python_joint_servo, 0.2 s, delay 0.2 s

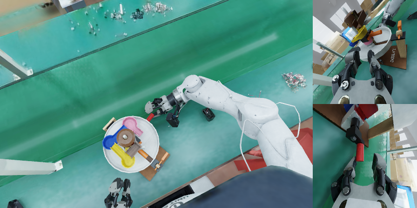R joints -27 -61 -2 -42 -108 -1 -64, 457 -75 48, 0 94 -34, 51 30 81, 47. L joints -69 22 143 -131 106 48 5, 228 129 206, 84 -54 -4, -46 -66 -59, 20. Camera 216 4 910, 29 -14 -95, -44 -90 0
right.servo_j([-0.477, -1.063, -0.030, -0.729, -1.880, -0.016, -1.119])
right.gripper.move(0.047)
left.servo_j([-1.213, 0.392, 2.504, -2.285, 1.849, 0.841, 0.084])
left.gripper.move(0.020)

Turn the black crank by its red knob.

right.servo_j([-0.474, -1.066, -0.029, -0.727, -1.879, -0.019, -1.119])
